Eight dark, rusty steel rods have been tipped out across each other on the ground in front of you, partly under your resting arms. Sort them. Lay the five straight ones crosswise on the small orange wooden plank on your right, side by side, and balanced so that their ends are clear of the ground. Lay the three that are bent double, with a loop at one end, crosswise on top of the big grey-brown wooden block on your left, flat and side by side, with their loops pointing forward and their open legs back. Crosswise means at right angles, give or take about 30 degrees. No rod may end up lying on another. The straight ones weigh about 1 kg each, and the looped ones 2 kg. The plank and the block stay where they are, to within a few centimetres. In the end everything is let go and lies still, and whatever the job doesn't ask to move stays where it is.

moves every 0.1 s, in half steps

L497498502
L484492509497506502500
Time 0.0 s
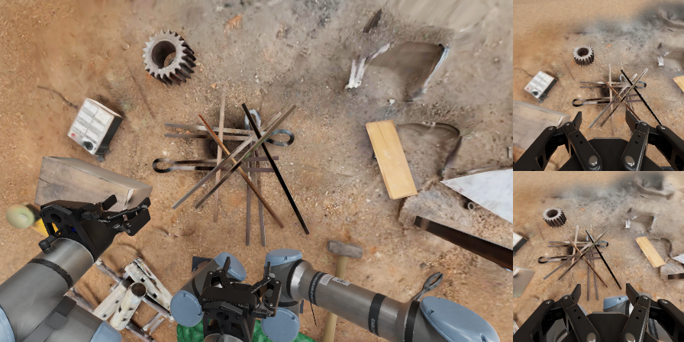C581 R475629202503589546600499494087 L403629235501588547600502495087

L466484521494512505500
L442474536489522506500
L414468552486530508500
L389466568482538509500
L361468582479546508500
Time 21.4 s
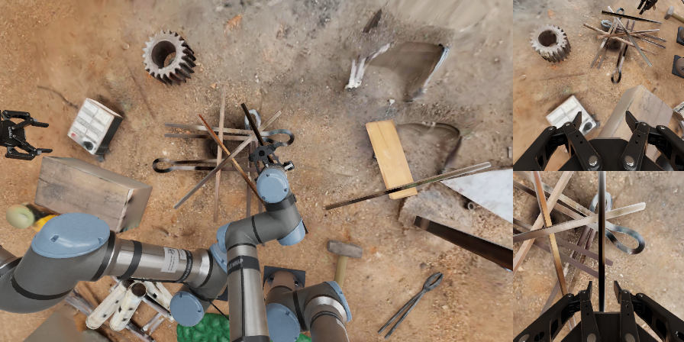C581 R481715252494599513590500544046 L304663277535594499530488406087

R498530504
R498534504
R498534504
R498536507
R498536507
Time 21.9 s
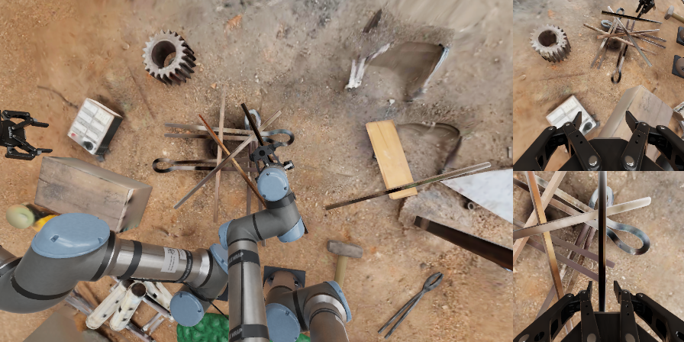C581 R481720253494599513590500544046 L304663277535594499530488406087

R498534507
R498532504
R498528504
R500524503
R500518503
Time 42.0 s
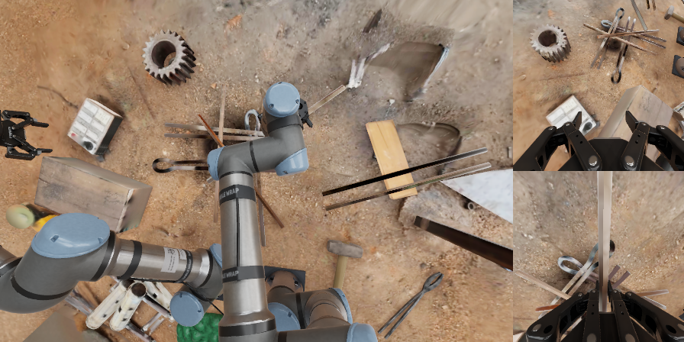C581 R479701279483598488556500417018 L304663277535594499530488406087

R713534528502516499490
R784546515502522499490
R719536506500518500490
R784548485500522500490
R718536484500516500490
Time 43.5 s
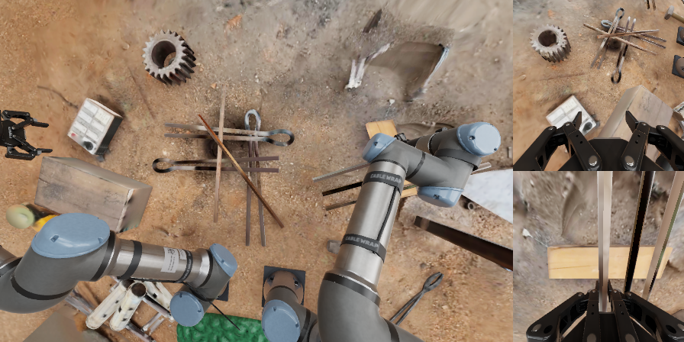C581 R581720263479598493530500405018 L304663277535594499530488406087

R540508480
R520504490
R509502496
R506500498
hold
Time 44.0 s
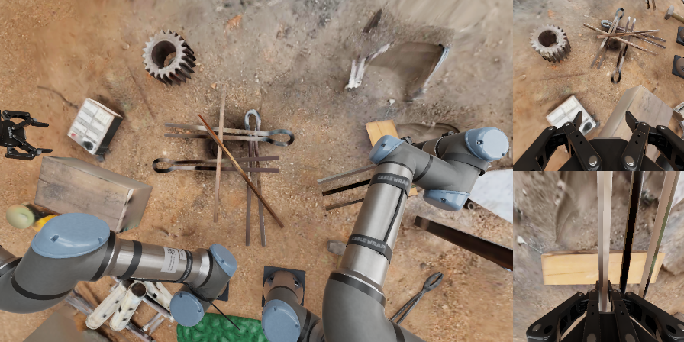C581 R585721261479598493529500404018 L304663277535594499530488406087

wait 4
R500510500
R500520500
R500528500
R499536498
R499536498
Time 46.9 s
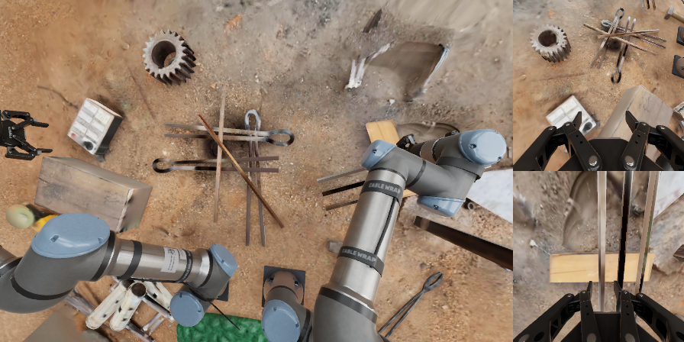C581 R586715261489599496529500404046 L304663277535594499530488406087

R500466500509500476500
R500480500505500486500
R500490500502500493500
R499496498
hold
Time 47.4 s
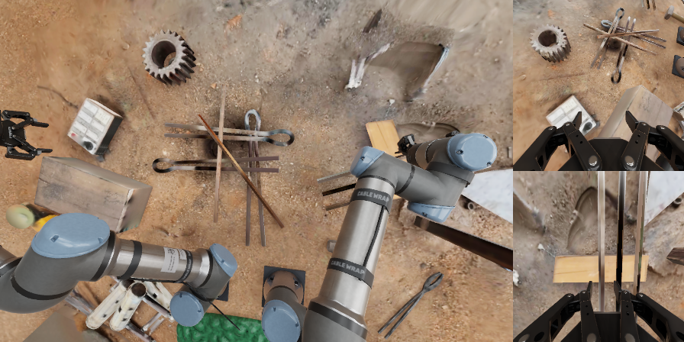C581 R586710261500600500529500404046 L304663277535594499530488406087

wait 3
R485500506500494500500
R446502525500480500500
R387504550498460501500
R318506574497434502500
R243508588494408502500
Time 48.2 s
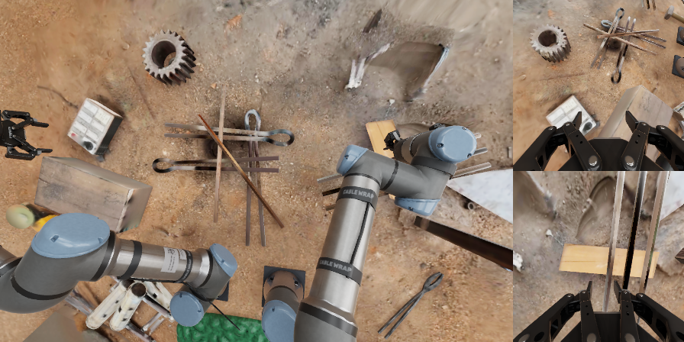C581 R578711265500600499539500408046 L304663277535594499530488406087

R281506572496422501500
R232508566494404502500
R300506543496428501500
R242508536494408502500
R301508522496430501500
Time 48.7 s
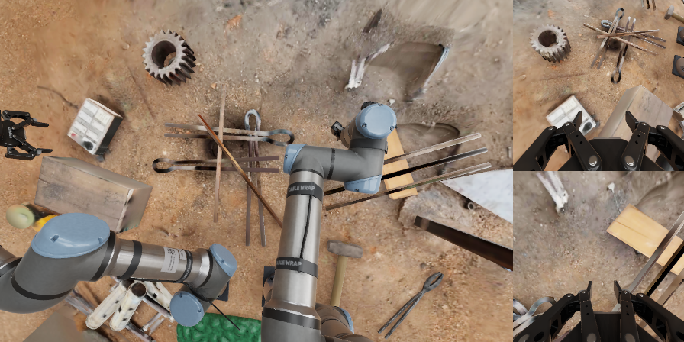C581 R538712276500600497578498437046 L304663277535594499530488406087

R238510511494406502500
R298508501496428501500
R241510484494404502500
R300508483497426502500
R250510460494404502500
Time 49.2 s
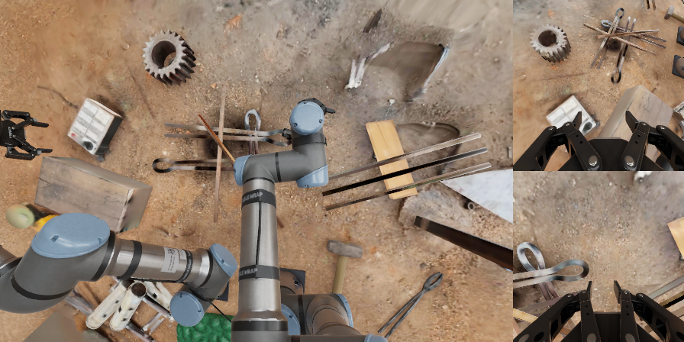C581 R504713276501600494597497476046 L304663277535594499530488406087

R221512434494390502500
R270510440494408502500
R256510418494400502500
R265510404493400500500
R274512392493400500500
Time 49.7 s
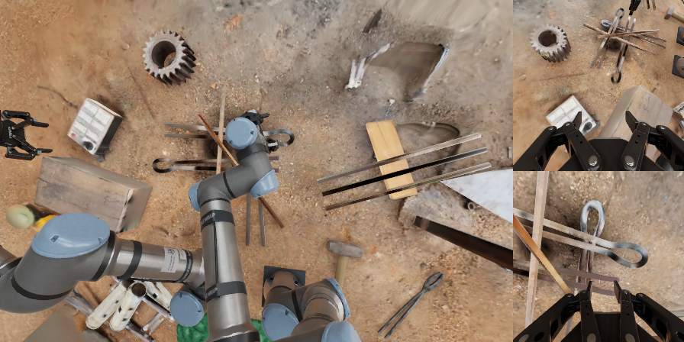C581 R466715266504600492596498527046 L304663277535594499530488406087

R302510393493408500500
R350508410496428501500
R403506438496452501500
R444504462497472500500
R471502482498486501500
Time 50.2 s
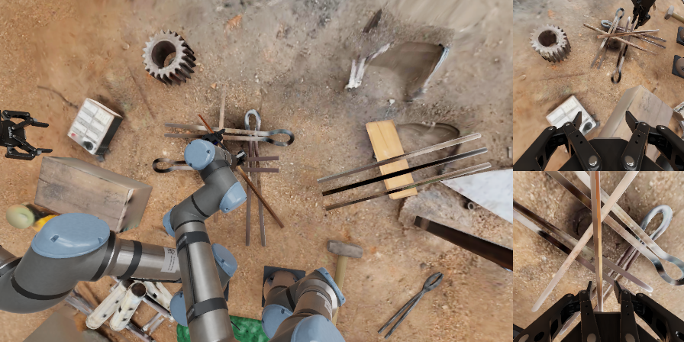C581 R445716254507599492581500558046 L304663277535594499530488406087

R486502491498494501500
R494500495
hold
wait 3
R502510499
R502518499
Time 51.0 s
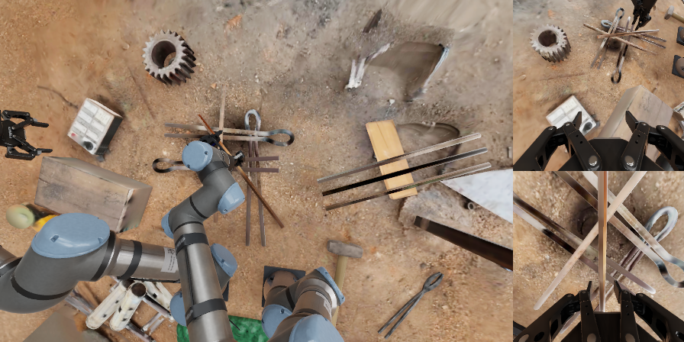C581 R444716253506599491580500560046 L304663277535594499530488406087

R502528499
R502534499
R503538498
R503538498
R503540498
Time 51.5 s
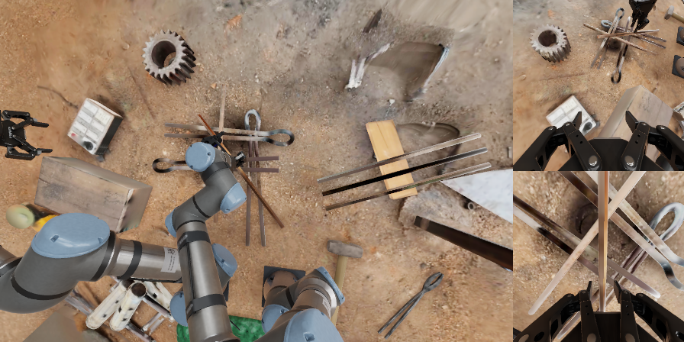C581 R444720253506599491580500560046 L304663277535594499530488406087

R503540498
R503538498
R503536498
R503530498
R502526499
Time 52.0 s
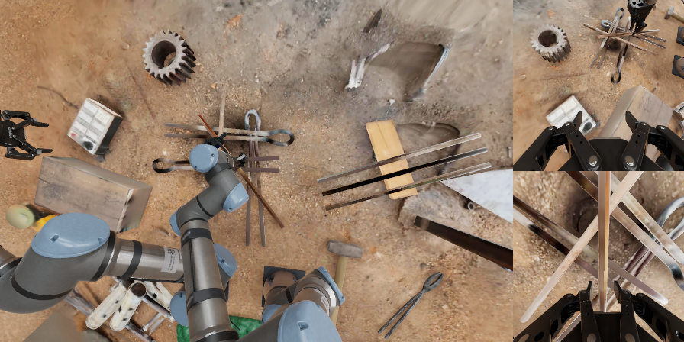C581 R445725253506599491580500560046 L304663277535594499530488406087

R503522500
R503518500
R503514500
R503512500
R503508500
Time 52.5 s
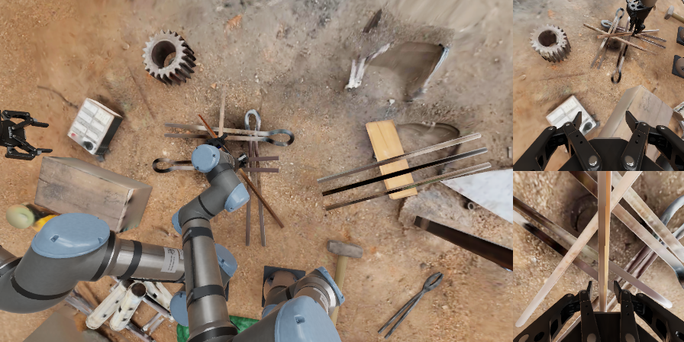C581 R445728252506599491580500560046 L304663277535594499530488406087

R502506499
R502504499502500499460
R500504500502500499460
R501502502502500499460
hold
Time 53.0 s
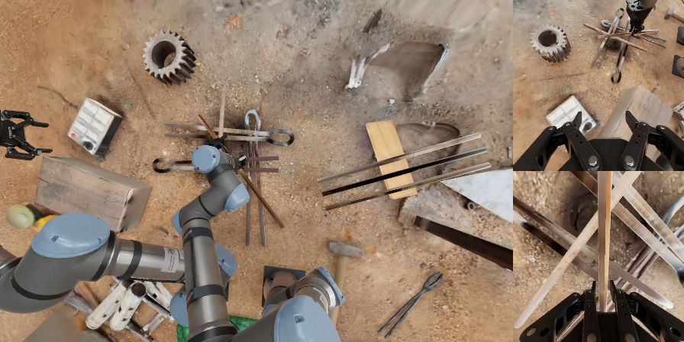C581 R445728252506599491580500560024 L304663277535594499530488406087

R501500502500500500470
R501500502500500500482
R501500502500500500482
R501500502500500500482
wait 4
R501496502
R498490501
R498478501
R497468500
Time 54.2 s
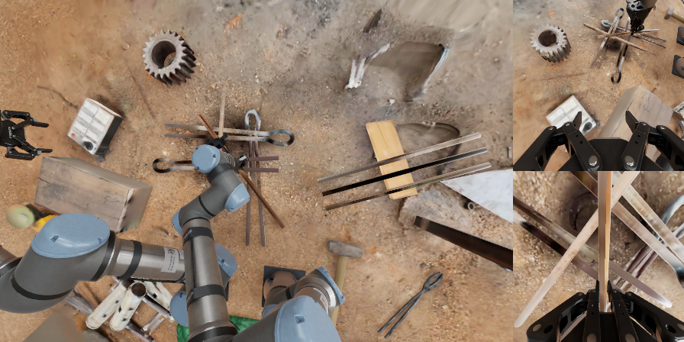C581 R445728252507599491580500560018 L304663277535594499530488406087

R498446501
R497428500
R497404500496500498490
R497386500494500495490
R497372500490500493490
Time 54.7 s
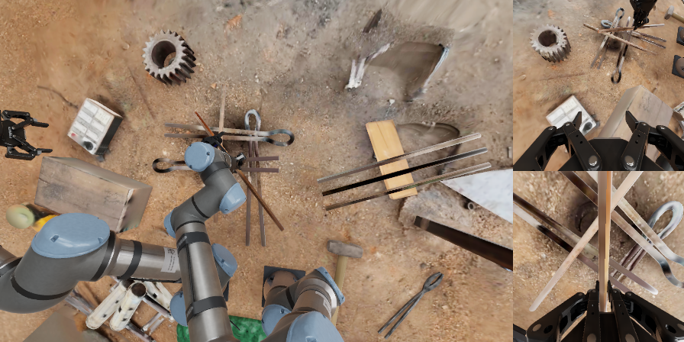C581 R445718252507599490580500560018 L304663277535594499530488406087

R499364498488500491490
R499360498488500491490
R500358497487500490490
R499390498490500493490
R499424498494500495490
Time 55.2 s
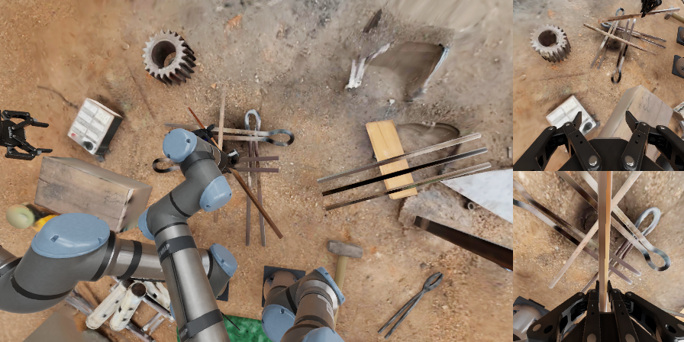C581 R445699252512598484580500560018 L304663277535594499530488406087

R499456498
R499476498
R497488500
R497492500
R497494500
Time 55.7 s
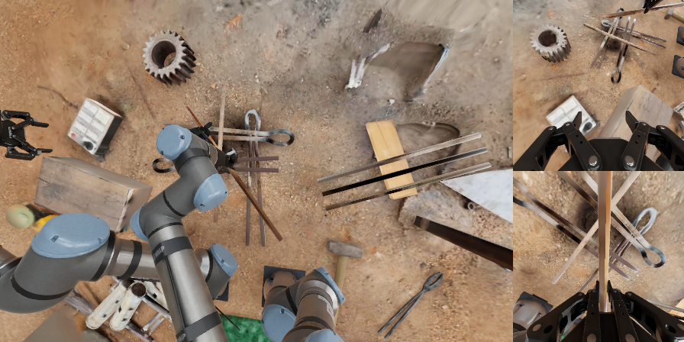C581 R445693252513598482580500560018 L304663277535594499530488406087

R497496500
R497496500
R497496500
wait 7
R506502505500504500490
R525506524500514500490
R556512548500532500490
R596520578501554502490
R642528606501576502490
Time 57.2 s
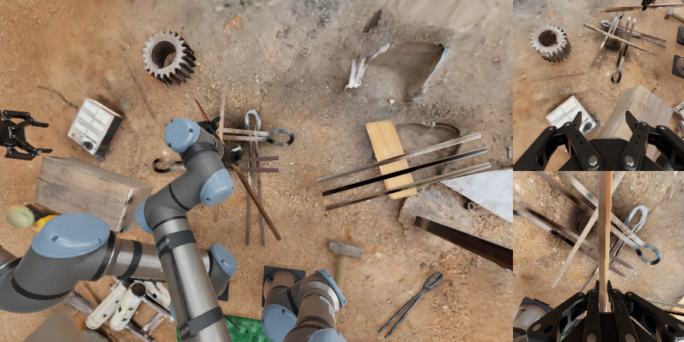C581 R451694257511598482586500550018 L304663277535594499530488406087

R690538627503596500490
R739546638503612500490
R699538608502592499490
R736546605500600500490
R774552595500610500490
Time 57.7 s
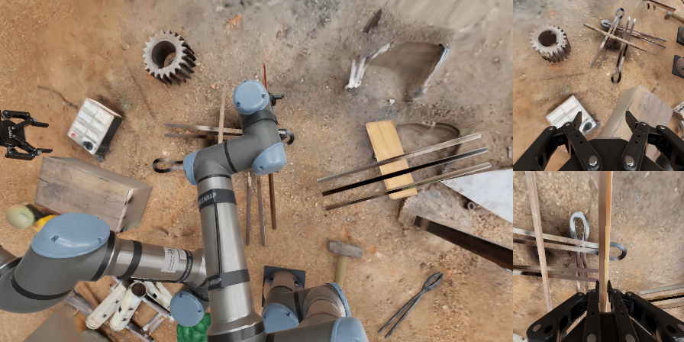C581 R481699275501598480600500502018 L304663277535594499530488406087

R726544571500588500490
R770552563500602500490
R702540539500574500490
R748548531500590500490
R789558516500600503490
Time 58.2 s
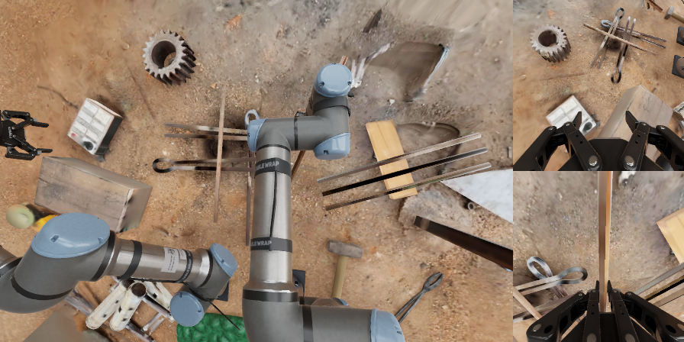C581 R517706285491598482590500456018 L304663277535594499530488406087

R740548507500584503490
R772556489500592503490
R699542486498568501490
R724548469498574501490
R735552454498578501490
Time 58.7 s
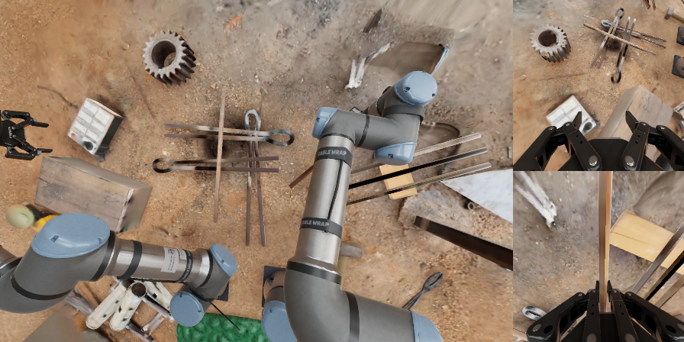C581 R553713284484598487563500422018 L304663277535594499530488406087

R741554442498580501490
R690542450498562501490
R663538450498554501490
R617528460498538501490
R578520471498526501490
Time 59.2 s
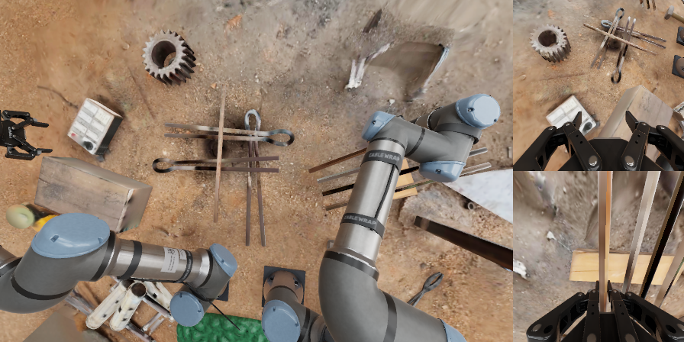C581 R581719277480598492535500406018 L304663277535594499530488406087

R548514481500516500490
R526510491500508500490
R514506495
R508504497
R504504499
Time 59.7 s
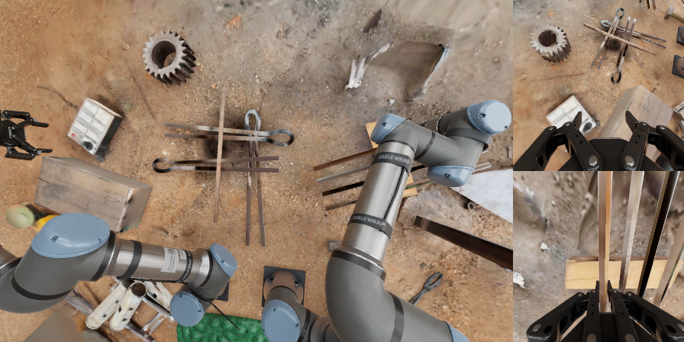C581 R586720275480598493530500405018 L304663277535594499530488406087

R502504499
R502504499
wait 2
R500512500
R500522500
R500532500
R499538498
R499536498
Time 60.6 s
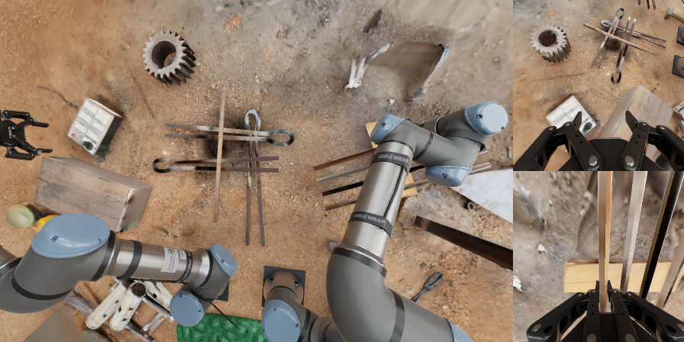C581 R586722275480598493530500405018 L304663277535594499530488406087

R499534498
R499528498
R499522498
R499518498
R499514498
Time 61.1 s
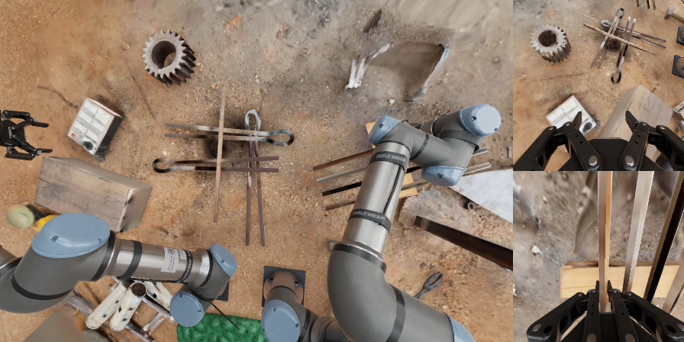C581 R586726275480598493530500405018 L304663277535594499530488406087

R499510498500500500518
R499506498500500500518
R499504498500500500518
R499502498498500501518
R499502498498500501511
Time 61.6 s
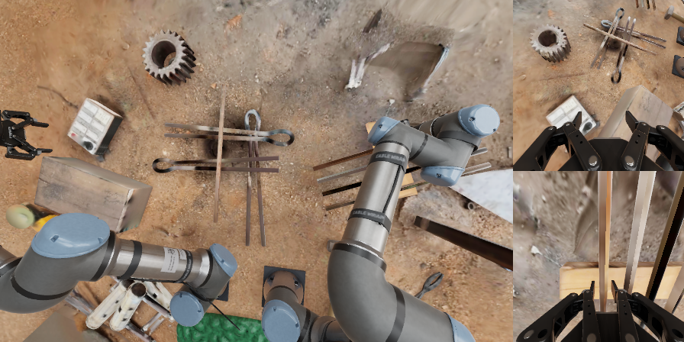C581 R586727275480598493530500405036 L304663277535594499530488406087

R499500498
R499492498
R499486498
R499464498500500500510
R500444500500500500510
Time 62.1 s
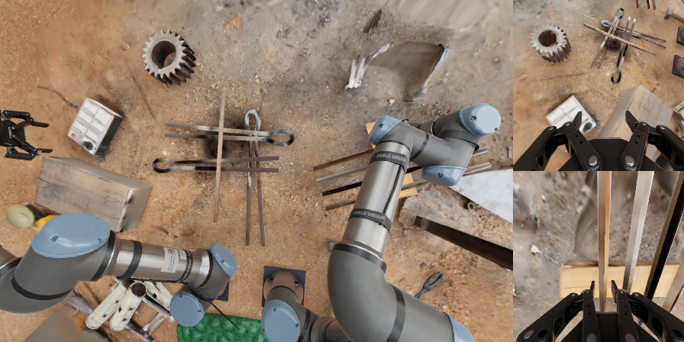C581 R586726275479598493530499405036 L304663277535594499530488406087

R503420500504500489510
R503404500508500477510
R503408500511500464500
R503420500513500458500
R500444500511500464500
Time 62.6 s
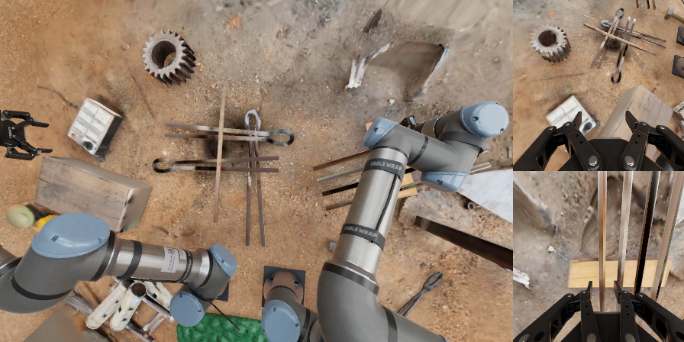C581 R586713275491600497530500405046 L304663277535594499530488406087

R500464500509500476500
R500480500505500486500
R499490498502500493500
R499496498
hold
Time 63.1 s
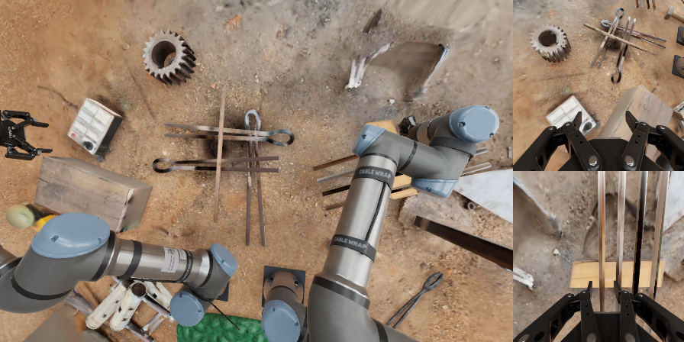C581 R587710275499600500530500405046 L304663277535594499530488406087

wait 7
R486500508500498500500
R444502529500488500500
R380506557500476500500
R300510587500458500500
R219514605500442500500
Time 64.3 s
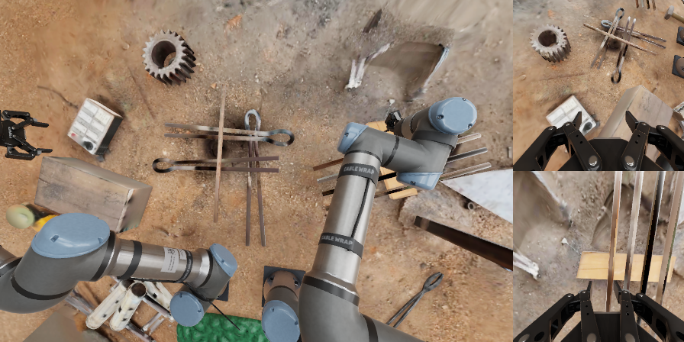C581 R574711281500600500538500408046 L304663277535594499530488406087

R259512586500450500500
R202514583500440500500
R276510555500454500500
R212512549500442500500
R277510532500456500500
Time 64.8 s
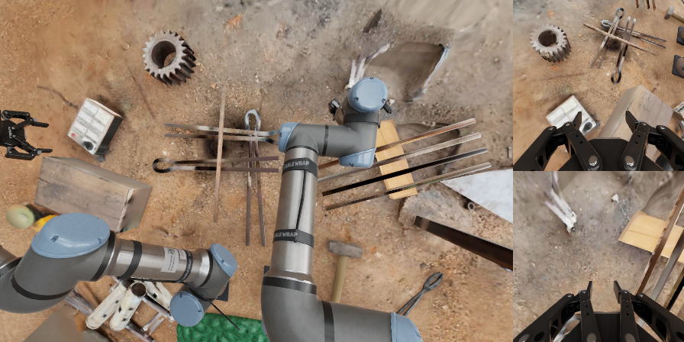C581 R534712293500600500563500422046 L304663277535594499530488406087

R204514519500440500500
R272510509500454500500
R202514489500440500500
R271510484500452500500
R210514460500440500500
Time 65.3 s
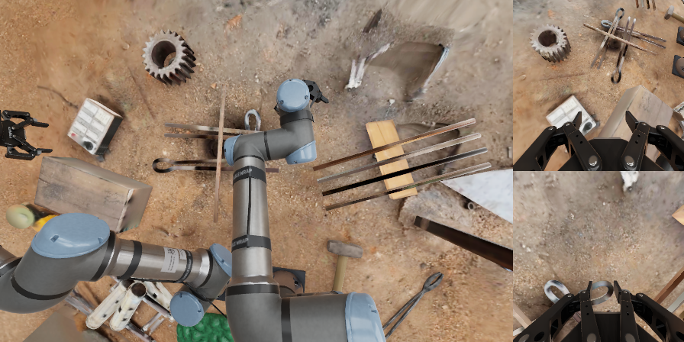C581 R494714294500600500581500442046 L304663277535594499530488406087

R280510463500454500500
R232514436500442500500
R298510447500456500500
R262512419500446500500
R248514397500442500500
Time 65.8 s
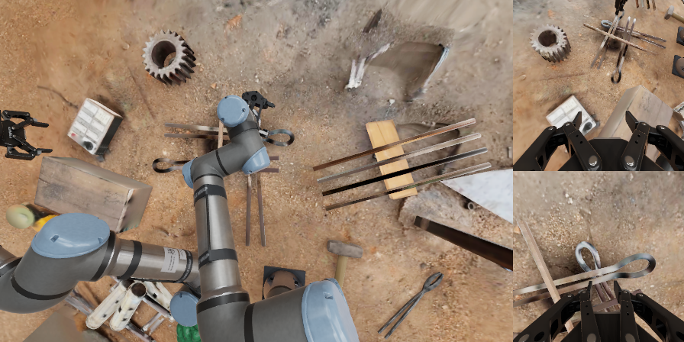C581 R462716287500600499593500463046 L304663277535594499530488406087

R297512412500452500500
R301512402500452500500
R329510406500458500500
R362508419500464500500
R404506442500476500500
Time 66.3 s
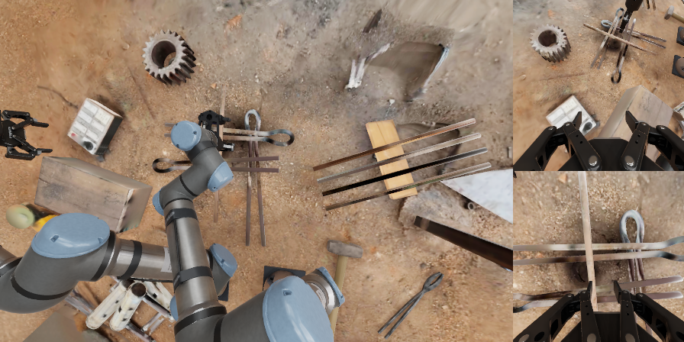C581 R431718273500600499599500487046 L304663277535594499530488406087

R442504463500484500500
R470502480500492500500
R486502491
R494500495
hold
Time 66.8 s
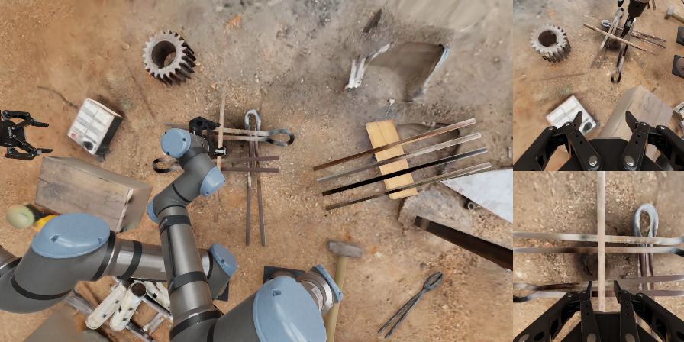C581 R424718268500600499600499494046 L304663277535594499530488406087

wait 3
R501510502
R501518502
R501526502
R501534502
R500538500
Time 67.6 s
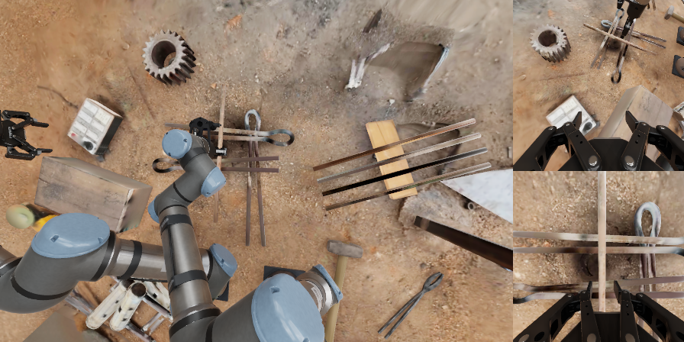C581 R424720268500600500600500494046 L304663277535594499530488406087

R501540502
R502540499
R502540499
R502538499
R503536500
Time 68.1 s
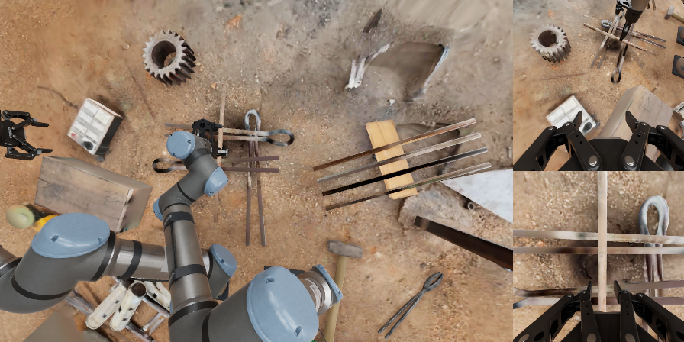C581 R424726268500600500600500494046 L304663277535594499530488406087

R501532502
R501528502
R501522502
R502518499
R502514499
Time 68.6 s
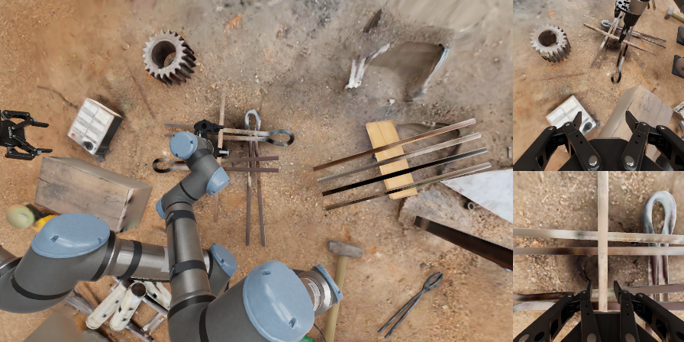C581 R424729268500600500600500494046 L304663277535594499530488406087

R502512499
R502510499
R503508500
R501506502500500500460
R501504502500500500460
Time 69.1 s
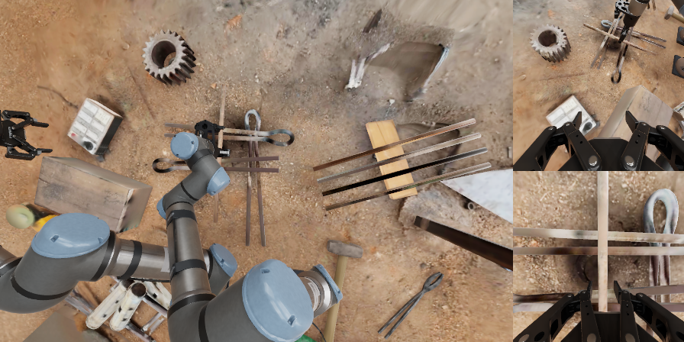C581 R424730268500600500600500494046 L304663277535594499530488406087

R501504502500500500460
hold
R502504499500500500470
R502504499500500500482
R505498494500500500482
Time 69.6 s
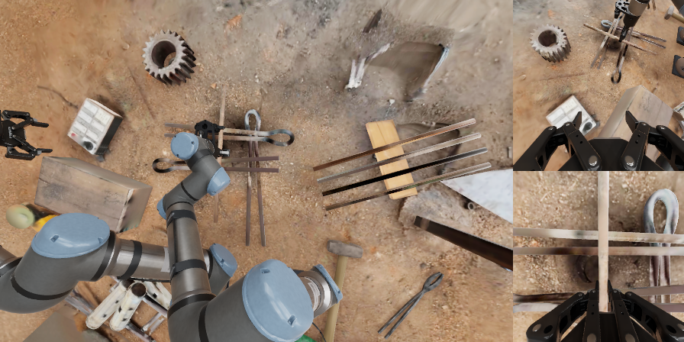C581 R424730268500600500600500494018 L304663277535594499530488406087

R505498494500500500482
R505498494
R504498495
hold
hold
